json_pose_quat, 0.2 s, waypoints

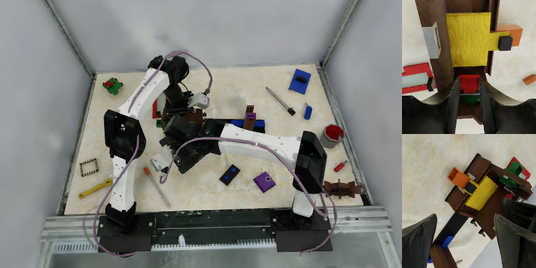R 221 88 182, 28 46 -84, 68 52 51, 75. L 373 117 142, -8 -25 -96, -99 8 6, 24. Camera -194 7 963, 51 2 -86, -2 -100 -4
{"right": {"position": [0.221, 0.088, 0.182], "rotation": [0.031, 0.402, 0.872, 0.279], "gripper": 0.075}, "left": {"position": [0.373, 0.117, 0.142], "rotation": [0.115, 0.675, -0.726, 0.066], "gripper": 0.024}}

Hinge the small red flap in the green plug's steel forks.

{"right": {"position": [0.222, 0.089, 0.182], "rotation": [0.030, 0.406, 0.870, 0.278]}, "left": {"position": [0.370, 0.118, 0.136], "rotation": [0.116, 0.677, -0.724, 0.063], "gripper": 0.000}}
